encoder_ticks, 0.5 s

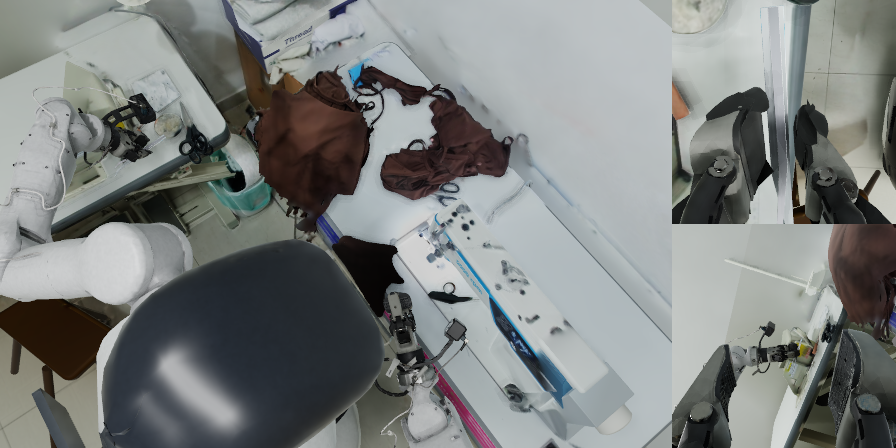R joints -26 -41 -20 -101 29 -43 -15, 341 13 185, 36 92 17, 31 5 -95, 58. L joints 142 -58 -153 -87 38 -50 -49, 70 684 94, 41 6 -91, 3 -100 -5, 14. Camera 128 -78 1167, 20 28 -94, 82 -58 0
1754,1579,1815,903,2383,1559,1873,58,3661,1390,305,1056,2485,1474,1491,14

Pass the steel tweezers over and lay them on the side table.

1729,1586,1840,901,2382,1566,1887,59,3677,1365,386,1183,2793,1491,1864,0
